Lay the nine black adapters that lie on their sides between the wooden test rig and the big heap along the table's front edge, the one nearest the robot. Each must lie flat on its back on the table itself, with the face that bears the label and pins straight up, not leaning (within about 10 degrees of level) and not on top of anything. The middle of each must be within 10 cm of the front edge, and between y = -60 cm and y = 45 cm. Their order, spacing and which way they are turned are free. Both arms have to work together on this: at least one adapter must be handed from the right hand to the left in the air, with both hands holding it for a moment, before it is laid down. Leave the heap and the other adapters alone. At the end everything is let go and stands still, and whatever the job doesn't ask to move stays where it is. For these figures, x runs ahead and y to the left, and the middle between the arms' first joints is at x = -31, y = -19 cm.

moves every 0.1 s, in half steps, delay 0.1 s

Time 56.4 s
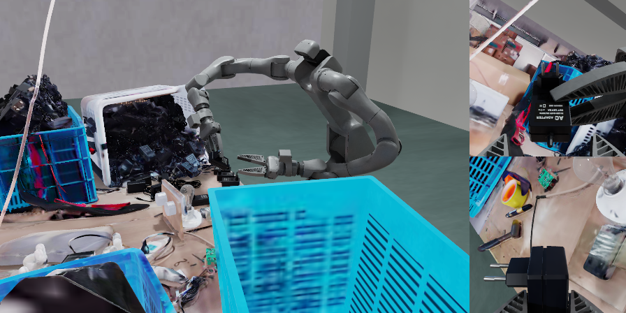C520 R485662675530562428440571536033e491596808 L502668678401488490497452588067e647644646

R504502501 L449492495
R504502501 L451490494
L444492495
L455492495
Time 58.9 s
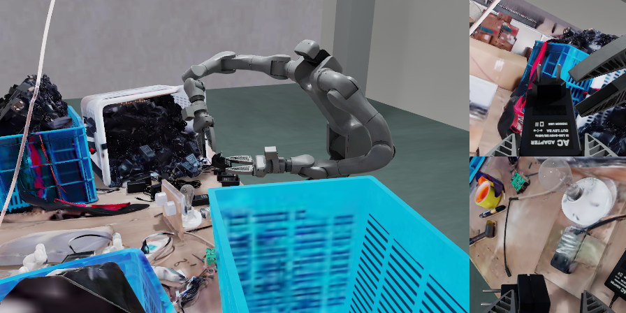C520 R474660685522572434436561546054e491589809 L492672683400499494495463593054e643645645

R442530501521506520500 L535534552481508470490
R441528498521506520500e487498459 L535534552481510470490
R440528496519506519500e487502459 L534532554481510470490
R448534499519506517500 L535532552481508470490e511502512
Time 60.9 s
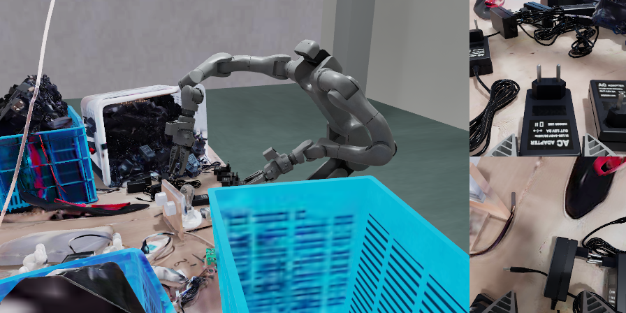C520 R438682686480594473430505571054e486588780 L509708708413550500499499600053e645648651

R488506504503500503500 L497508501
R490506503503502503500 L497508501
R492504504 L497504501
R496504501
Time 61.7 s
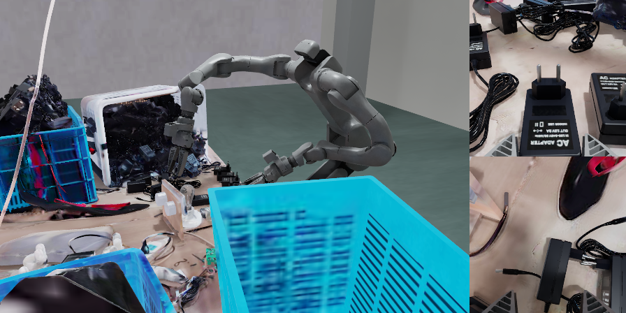C520 R436683687478594475430502572054e486589778 L509710709413549500499499600053e645648652

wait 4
R490526492501500503494 L500502500
R478552484501500503494 L500506500
R487552483 L500506500
R490554481 L500502500498500499514
R484562480 L502500501498500499512
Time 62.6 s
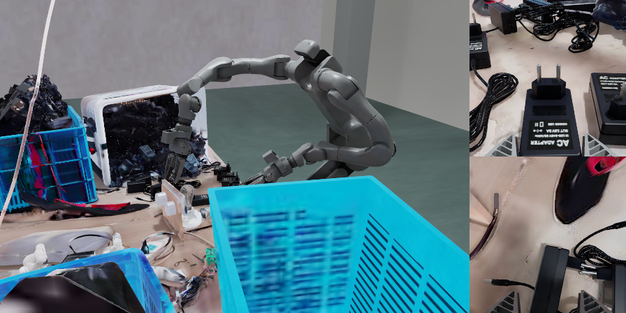C520 R432692685476594476431501572049e487593773 L509711709413549500499499600053e644649652

R490556481 L503502499500500500511
R495550485 L505482498500500500506
R492552487 L510462497501500498505
R497540490e513534475 L512448496499498497505
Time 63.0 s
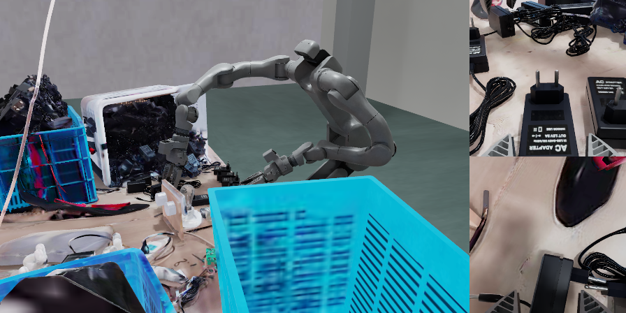C520 R428704682476594476431501572049e489600767 L509706709413549500500499600060e645648651

R503524492e510526484 L515444499
R508514496499500497460 L511446500501502498500
R508508496501500498460 L506448494
R504498495501500498464 L501458490504506495500
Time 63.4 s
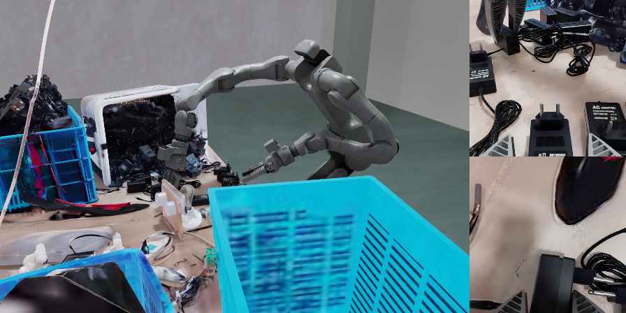C520 R428707681476594476431501572036e490604764 L510695708413549500500500600060e647646650

R506498496499498497464 L500466487507508492500
R508470488498498499464 L498472487507510492511e509486486
R511442481 L496482488507510492511e508486488
R509430474 L497488490507508492508
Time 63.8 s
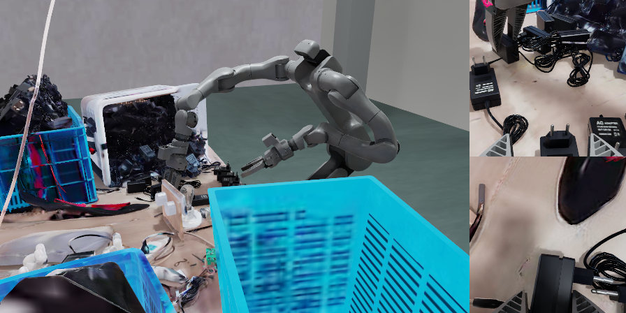C520 R429705680476594476431501572036e490603764 L509689704415552506505496600064e648644647

R511428474499494504490 L495486485509512493505
R519426475498490506490 L490484480512514491505
R515444482498492506490 L496488488506510494505
R521466495498484512490 L491488488506510494505
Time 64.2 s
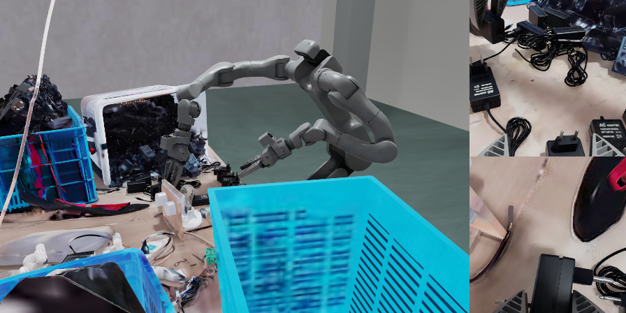C520 R432693676475594475428499569036e488597766 L507687700419556515511490599067e647642644

R537476498496474518490 L488486481510516491500
R540476501495470521490e492510584 L484480473510516489500
R539478505494470523490e498514580 L484482473510516489500
R547490510495468521490 L480480472512516491500e445492445
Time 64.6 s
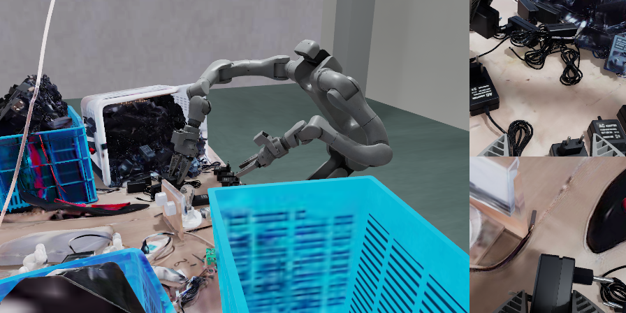C520 R440687676467588467416488553036e487596779 L504684695426561529522481596067e641644640

R547490510495468521490 L479480469512516491500e444474425
R548490508495468521490 L478486460508516490500
R549490506497468522490 L481484464508516490500
R550490507497468522490 L481482464508516490500e447444426
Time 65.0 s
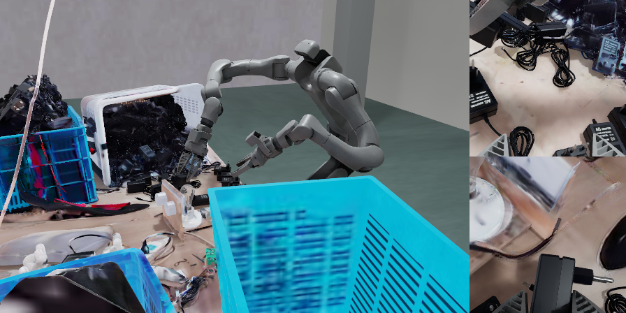C520 R448686678461581456409474533036e488598793 L500680689434562542530471591067e630639629

R549486506495468521490 L483482464508516490500e452424420
R549486506495470520490 L481484457508514490500
R547484506497470522490e519512553 L482482462508516490500
R545484505497468522490e523514555 L482480462508516490500e450414442
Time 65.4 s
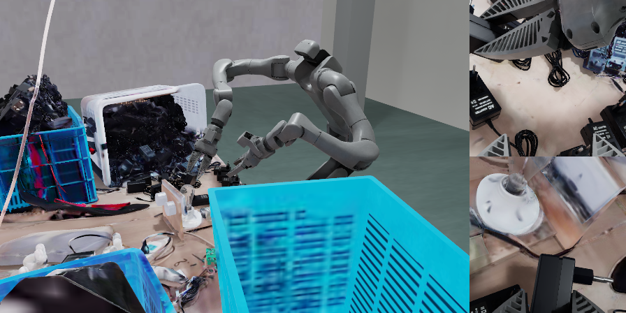C520 R457683678459572444410459513036e491599804 L498677684444563555539461584067e620627617

R551494512497468520490 L478482454508514490500e450402444
R550494513497468520490 L477478452508514490500
R549486506495468521490 L474476448505514491500
R543480504494470523490 L470472451506512494500
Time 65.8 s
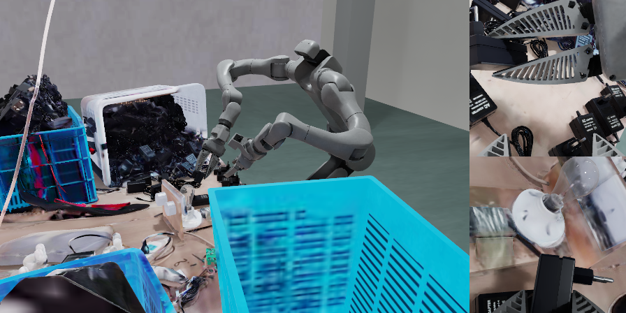C520 R465683680462566435416447495036e495600814 L495675679456562564544452576067e611615609

R545480505497470522490 L472470452506512494500e440434477
R543480504497470522490 L475470457506512494500e439440481
R537480504495472520490 L467464450505508498500
R525484502495482513490 L473470469504506499500
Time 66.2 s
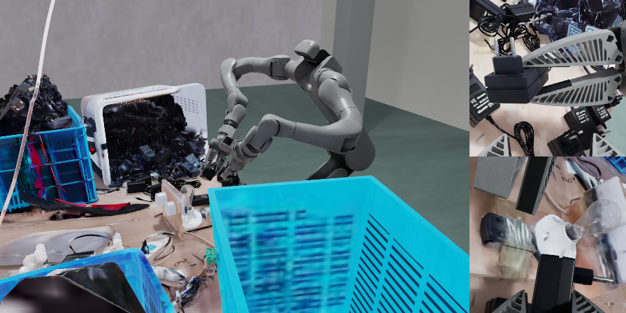C520 R475681682469558425430432477036e501599823 L492671670468561573548444568067e598605605

R516484502496486511490e519504524 L481478483503504499500
R519488500499486510490 L487484489503504499500
R521498505499488508490 L491490488503504499500e478478497
R516494502497488508490 L493492491503504499500e482476496
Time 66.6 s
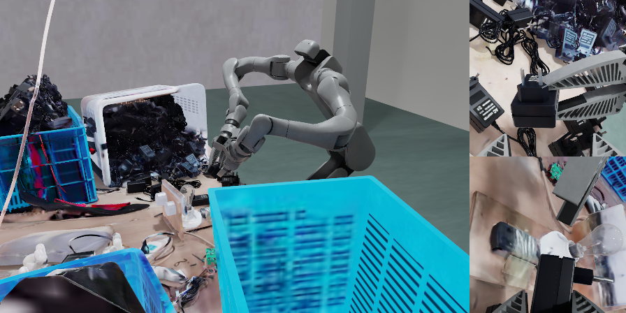C520 R478679682471555421437427473036e504599827 L490670668471560575549442565067e593602605

R511490500498490506490 L489484488
R502492501501496504490 L493486491
R504494501500496506490 L496496492501502498500
R508494501500492506490 L498498493
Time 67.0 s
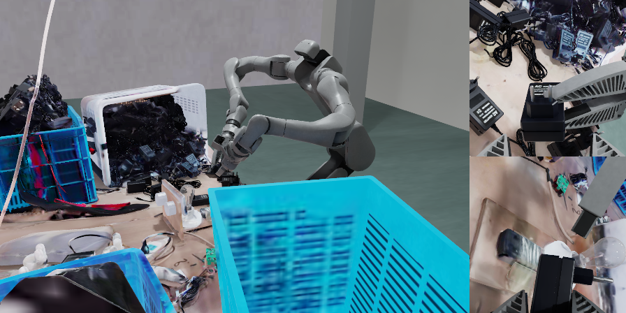C520 R481679682474553419442425469036e506598829 L489669667473559576550441563067e590599605

R510492501498492506490 L494492494503502499500
R502492501498494506490 L498496495e490480499
R497496501 L494496498e494482498
R496496501 L492486493
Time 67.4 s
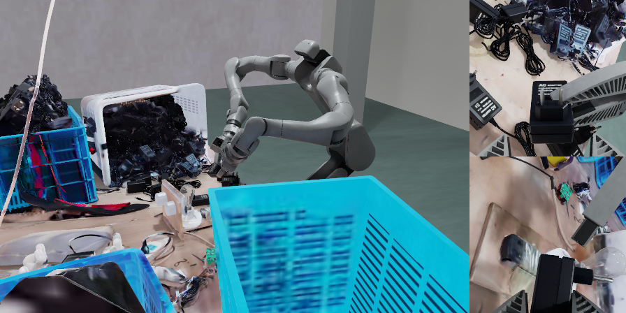C520 R483678682476552418445423467035e507598831 L489669666475559577550440562067e588598605

R496496499 L496492499
R496496499 L498496499
R496496499 L499496502
R496496499 L499496502
R498496499 L499496502
L499496502
L499496502
L499496502
hold
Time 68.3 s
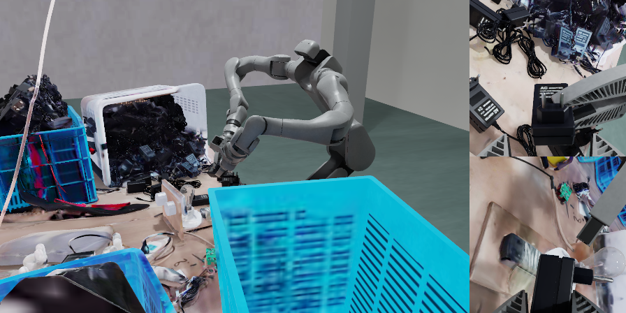C520 R483678682476552418445423467035e507598831 L489668666475559577550440562067e588597604

hold
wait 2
L496518524499500497500
L492536548495502496500
L498530548
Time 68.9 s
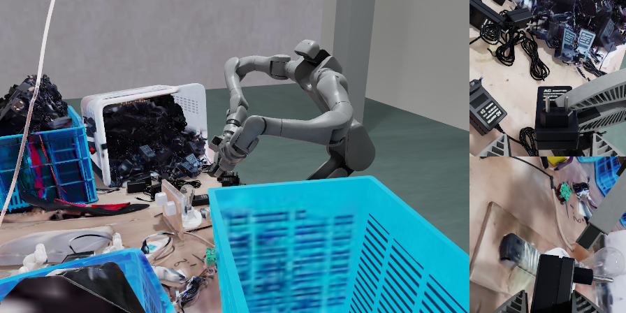C520 R483678682476552418446423467035e507598831 L487671669475561575549441564067e586599605

L497526545
L494534547
L498528542
L501516528e490500503
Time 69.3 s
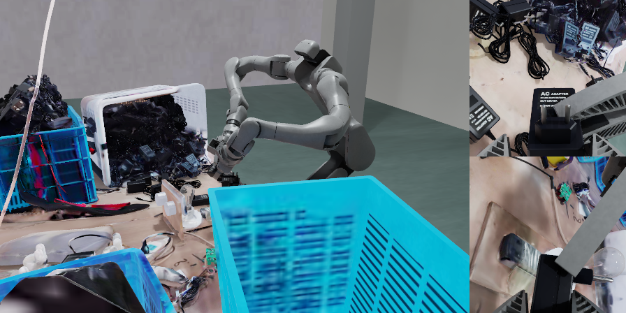C520 R483678682476552418446423467035e507598831 L485676677475561575550441564067e584602606

L502506513501500498460e494492500
L496498501497500501460
L498498499499500502460
L498498499499500502460
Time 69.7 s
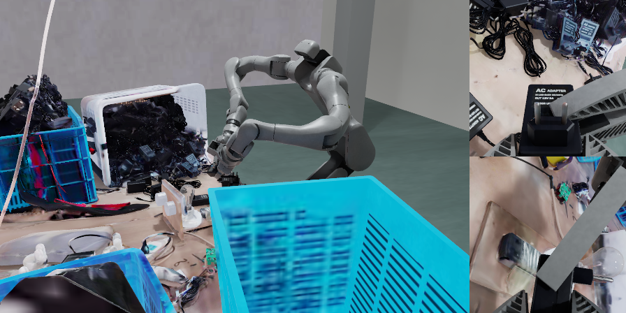C520 R482678682476551418446422467035e507598831 L486678679476561576549440563055e583603606

L498498499499500502460
R499502502501500498514
R499502502501500498514
R500502500500502500513
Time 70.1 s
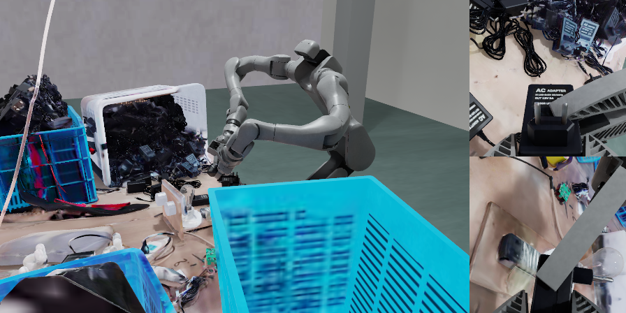C520 R483678682476552418446423467039e507598831 L486677678476561576549440564055e583602606

hold
hold
hold
hold
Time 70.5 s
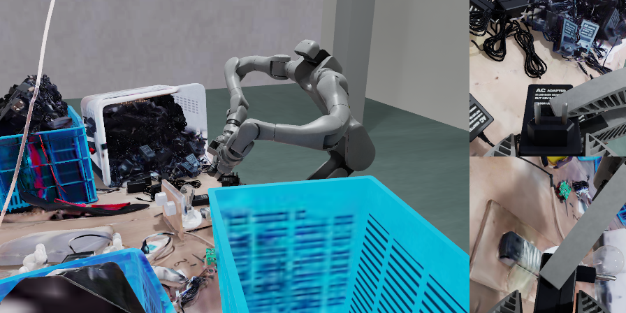C520 R482678683475552418446422468046e508598831 L486677678476561576549441564055e583602606

R506484525
R512470551501500498500
R503470546
R479474541506506496516e540480531 L515506499499508508490
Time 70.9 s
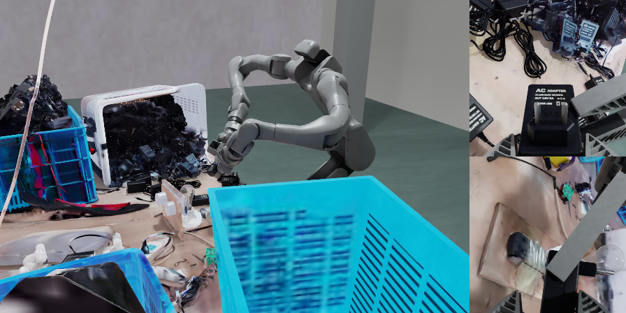C520 R484675689476552418445423467046e514596837 L486677678476561576549441564055e584602606

R467484552513510492516e534480525 L530512498498514516490
R441484541518514491509 L541518497497514520490
R429500534521516488500 L544520496497514520490
R446502521515510493500 L535516497497510514490
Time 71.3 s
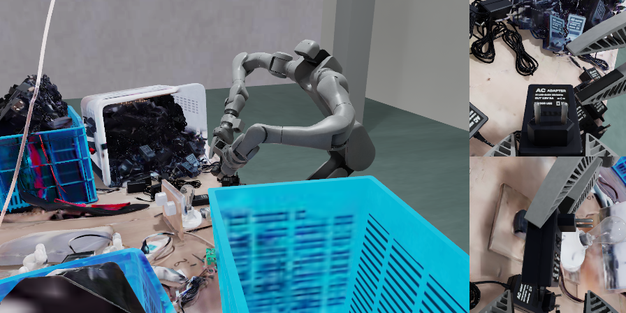C520 R476674698475564428435433463061e516592839 L492679678475558577563450559055e590601605

R447506524516510491500 L533516497498510512490
R439512529522514486500 L537516496498514518490
R446506521518510491500 L533514497497512514490
R448508522518510491500 L535516497497512514490
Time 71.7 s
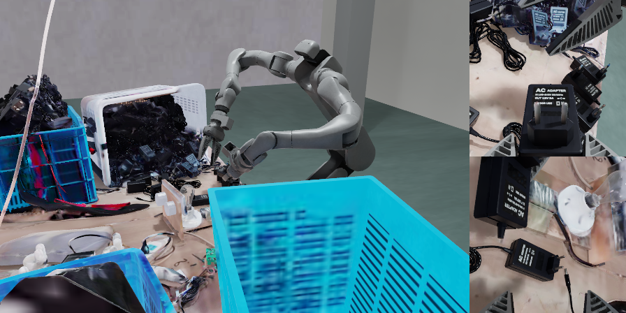C520 R467676703475573437428443462061e510588835 L497681678474556578572457555055e596600604

R437512529521514488500 L539514499498514518490
R445508523516510491500 L533514497497510514490
R447510524516510491500 L535516497497512514490
R439512529522514486500 L539516499498514518490e528504504
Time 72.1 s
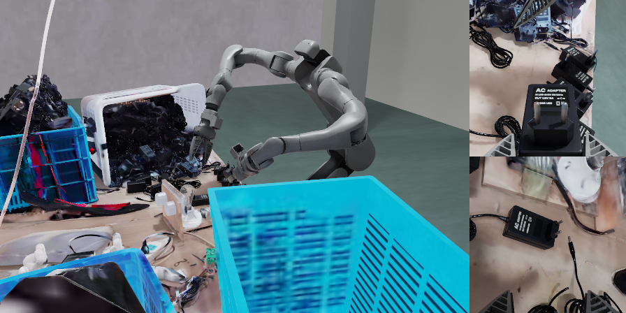C520 R456679708477584450419455462061e502582827 L503683678474554580582468548055e602599604

R448508522518512491500 L532514499497512514490e524508504
R448508522516510491500 L544524503499512510490
R441512528520514486500 L544522501498514516490
R450508521517512489500 L533516497499510515490
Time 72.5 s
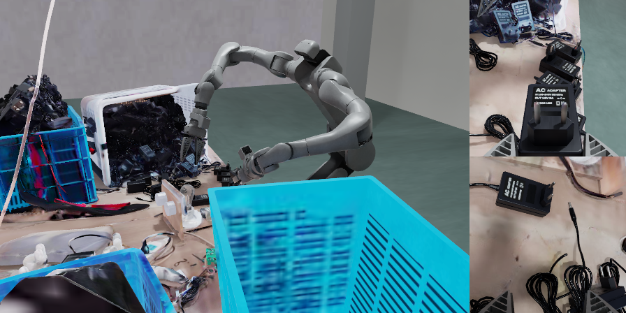C520 R445680714481591464412468464061e495578817 L510685678475552582589480540055e606598605

R452512521519510490500 L534518495497510514490
R443516529522514486500 L540520495496514518490
R450510521517512489500 L534518495498512512490e516510503
R452512521517510489500 L527528495499508510490e513522505
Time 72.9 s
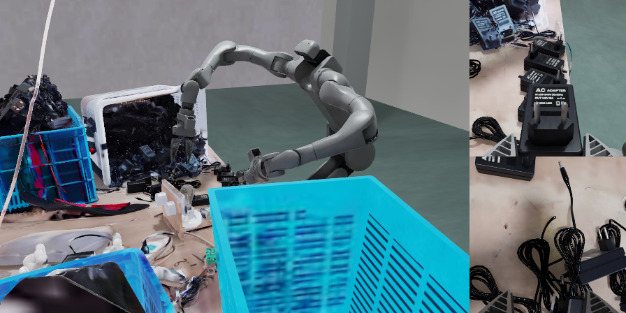C520 R436682719486596476408478468061e490577806 L515687678475551583594490534055e608598605

R444514527520514486500 L532542500499508510490
R454510518516510491500 L527536501500508506490
R464508511513506494500 L517542500500506506490
R468508512511506493500 L515556499500504506490
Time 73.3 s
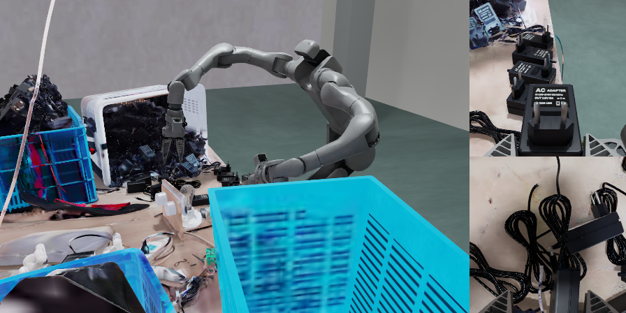C520 R427684723492599488404490474061e487578794 L519693677477550584596497529055e610602606

R478506509508504496500 L511542500
R484506509508502496500 L504534501
R483506513508502496500 L504538501e503540510
R481508512506502496500 L504536499e502540511
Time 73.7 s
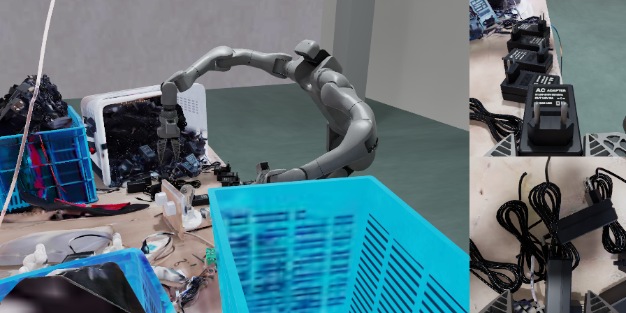C520 R423684724496600494403495477061e486581785 L520701677476549584596500527055e609609607

R485508512506502496500 L508534503
R488506511505502498500 L506528502
R493504508 L504516501
R492506512504502499500 L502512501
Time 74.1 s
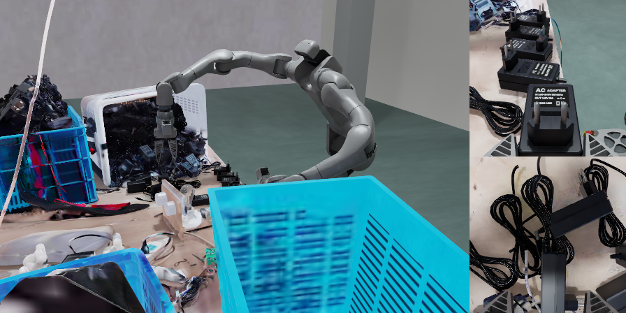C520 R421685725498600496402497479061e486584780 L521705677476549584596499528055e609614609

R489506513504502499500 L503516499
R489506513505502498500 L503516499
R489504513507502498500 L503516499
R488506511507500498500e502508469 L503516499
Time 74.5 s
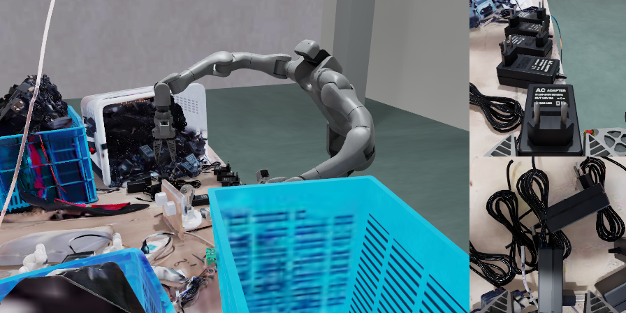C520 R419685726499600498402499480061e486585777 L521708677476549584596499528055e609615609

R490506509 L503514499
R492498499 L503508499
L503506499
R501500504 L503506499
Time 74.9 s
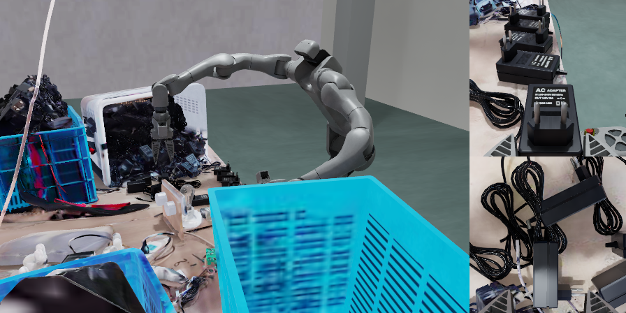C520 R417686727500600500402500480061e486587773 L521709677476549584596499528055e608617609

R501500504 L503504499
R501500504 L504504499
R501500504 L504504499
R501500504 L503504499
R500500506 L503504499
R500500506 L504504499
L504504499
L503504499
L503504499
L504504499
L503504499
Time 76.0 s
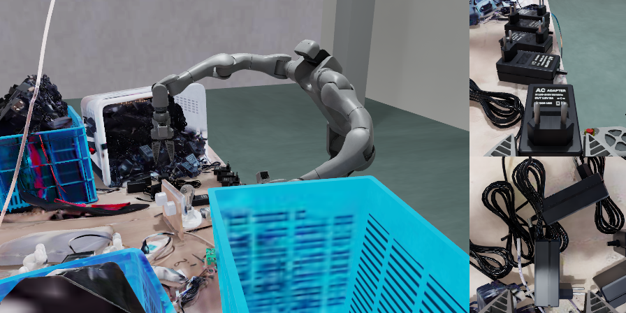C520 R418686728500600501402500480061e486587773 L521709677476549584596499528055e608617609

L503504499
R502530494500502500484 L504512499
R503560491500502500484 L504520499
R507574487501500498493 L503522499
R507574487 L500514500498502499514
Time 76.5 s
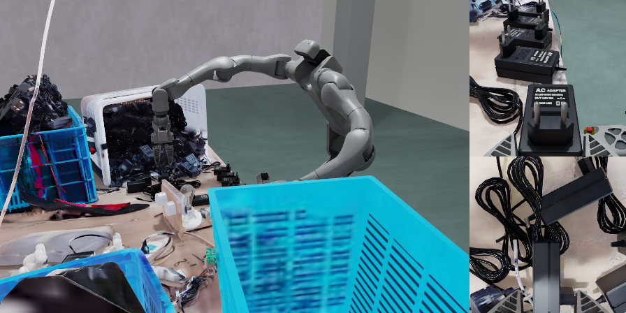C520 R417692727500600501402500481044e487592771 L521711677476549584596499528055e608618610

R508578490 L502506501498502499510
R506558494 L503504499500500500509
R506538496 L504480495500500500505
R503528497e508522490 L506456489499500497505e505456485
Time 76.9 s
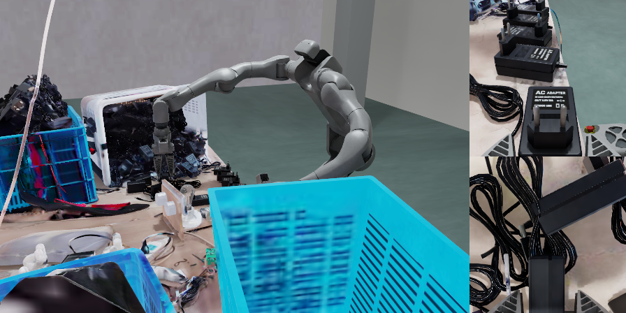C520 R418705726501600501402501481044e490603765 L521711677477549584596500527059e608616609

R503518499500500500460e503508499 L505438487499500497505e508442482
R498504493499498502460e499498502 L503432484498500499505
R497498490499498502467 L501456490500500500505
R497498490499498502467 L502464494501498492500
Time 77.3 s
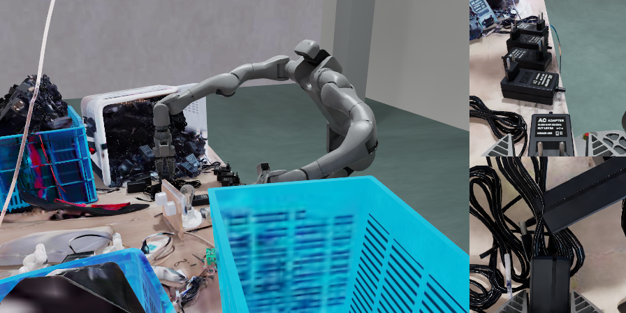C520 R419707727502600501402502481033e491605764 L521699675477549584596500527060e610608607

R496498494499500502467 L497448497504496489500
R492470504 L491452495505494487511
R491442514 L489468494505492485511
R485428520e479440548 L487474495505494485508e502504501
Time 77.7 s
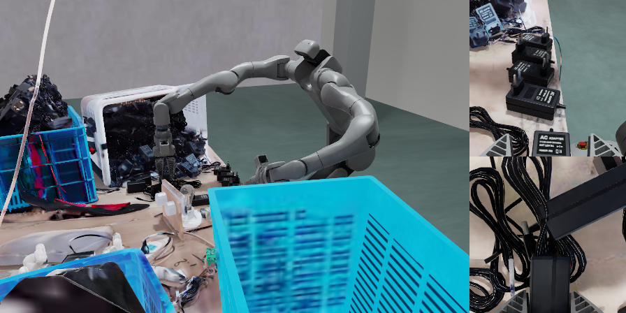C520 R419703727502600501402502480033e489598767 L519690675477548585595490531066e610602606

R493424513498496506490e483438562 L485474495507494481505e499510502
R511426512498494506490 L487478502510490478505
R507438509498496506490 L484482498508490484505
R514454490497492509490 L482476496508492482505
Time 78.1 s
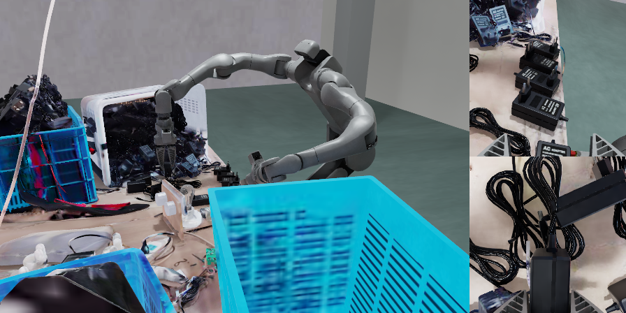C520 R421690728499600500403499476033e486584778 L516685674478547585591478536067e609603606

R528470480496486511490 L478468497510490476500
R538472477497484509490 L472464495511488474500
R536470477497486509490 L472462495511488474500
R543470473496482511490 L474468495510488478500
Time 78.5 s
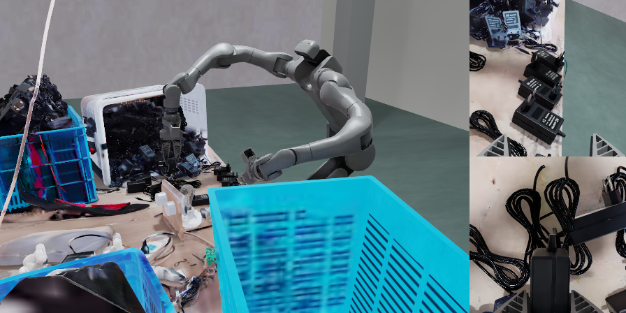C520 R428685723493600497406492466033e486573786 L512678673480544587583460540067e607603606

R549470468495480513490 L480472495508490482500
R552468467495480515490 L484476497508492484500
R531478479497486509490 L488484498506496489500
R533478478497486509490 L488484498506496489500
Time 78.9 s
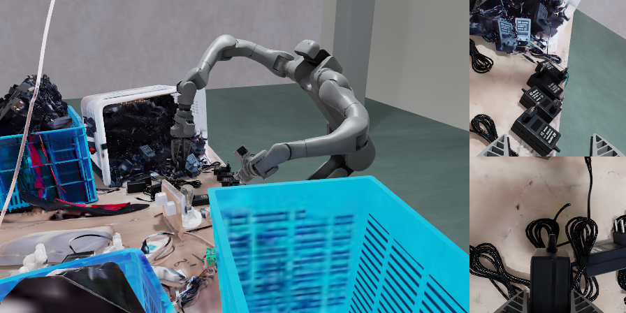C520 R439681718486599493412485454033e488566791 L509674672479542588576450542067e604603605

R543474468495482513490 L486480497507492486500
R551468465495478513490e508482524 L482474498508492484500
R528476476497486509490e504494518 L488484498504494489500
R529478476495486509490 L488482498506494489500
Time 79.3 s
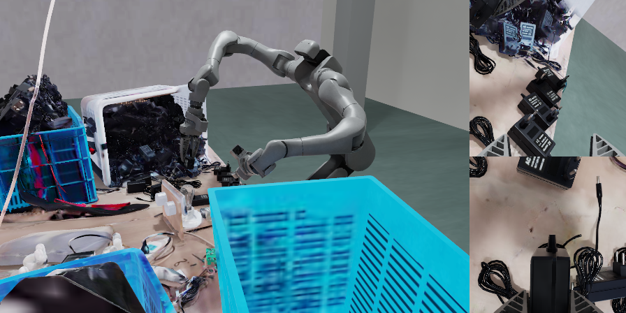C520 R447677713482598489419478445033e489562794 L507671672479541589569442543067e601603605

R542472466493482514490 L486480497507492486500
R551466458492478516490 L482476498508492484500
R531476473497486509490 L487484500506496489500
R529474472497486509490 L487482500506496489500
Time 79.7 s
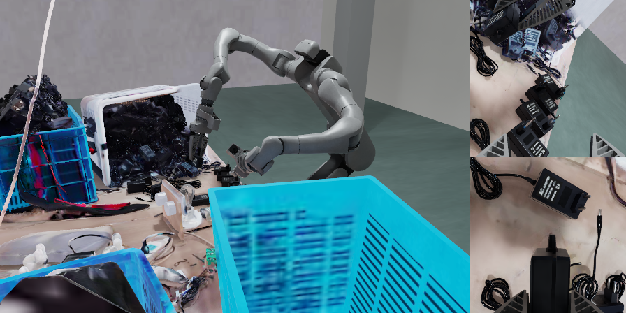C520 R456674708477596483428471437033e491559796 L504667671479540589562435544067e599603605

R540470463495480515490 L486478497508492484500e480486497
R551466456494476517490 L484472498508492482500e478484497
R531476471496484511490 L484480490503494491500
R530476470497484509490e501498498 L483480494505494491500
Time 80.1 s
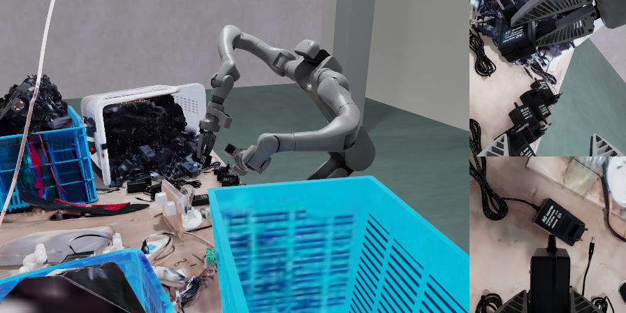C520 R466669701472593477440464429033e491556796 L502663671479538590553427543067e595602605

R541470461493480513490e500498494 L485480499507492486500
R556472462493478513490 L482474498508492484500
R533480473497486509490 L488484498504496489500
R526478473496488511490 L489484500505496491500e484480497
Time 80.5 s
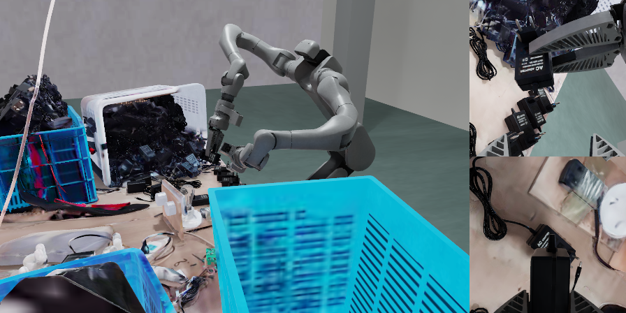C520 R474665696470591471450459424033e492555795 L499660671478537590545421543067e593601605

R532476469494486511490 L490484499506494489500e484478497
R535478472497484509490 L483480488503494492500
R528480476497488509490 L487486493502496494500
R521482478495490507490 L494490500502496494500
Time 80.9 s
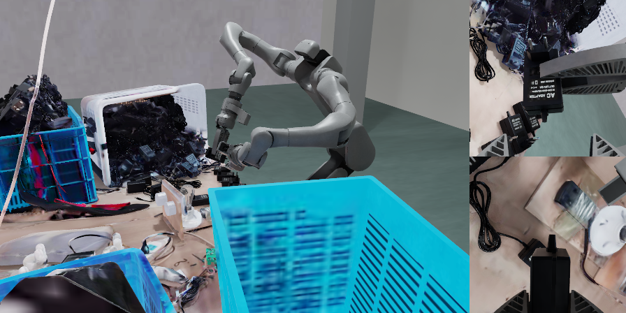C520 R480662691467588466460455420033e492553792 L498658670478535591539418542067e590598604

R513488486496494505490 L496492501502498494500
R510488484498494506490 L496494499e490482499
R510488484498494506490 L496496499501498496500e491478497
R509488486497494503490e497506497 L490486492
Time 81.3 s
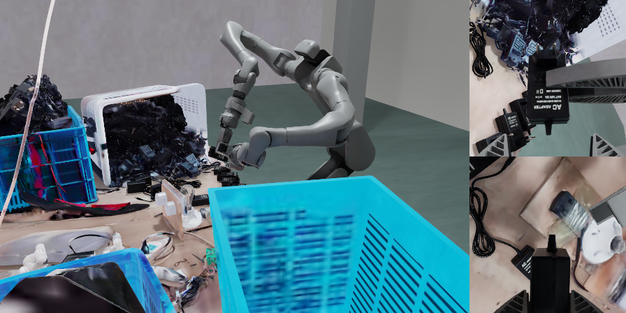C520 R484660689466587463466452419033e492552790 L497657671478535591535416541067e588597604

R507488487497496503490e496506499 L492490493501498498500
R508492490499496504490 L497496497
R508494490 L498496499
R509492486497496503490 L498498499501498496500
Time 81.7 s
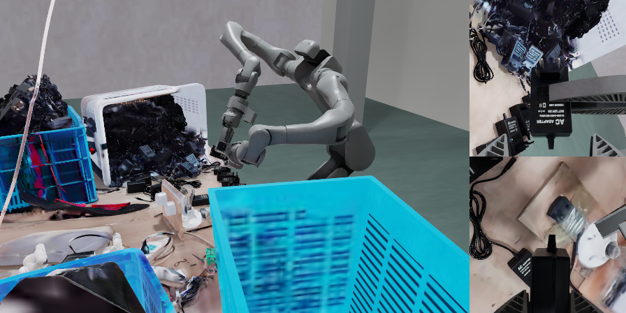C520 R486659688466586462468452418033e492552790 L496655670477535591535416541067e588595604

R506492489
R502496494 Le494486498
R498496493 Le496484499
R498496493 L494492494
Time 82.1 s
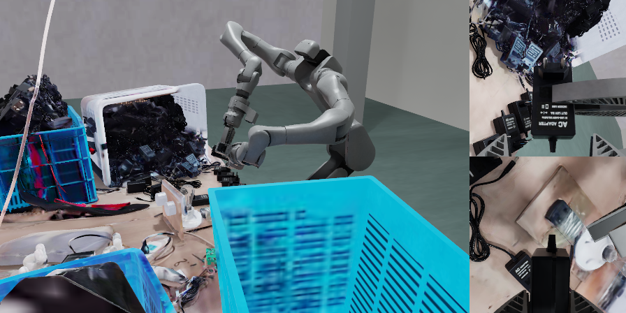C520 R487658687466586461470451418033e492552789 L497656671478535591532414540067e587595604

R498496493 L495494496
R498496493
R498496493
R498496495
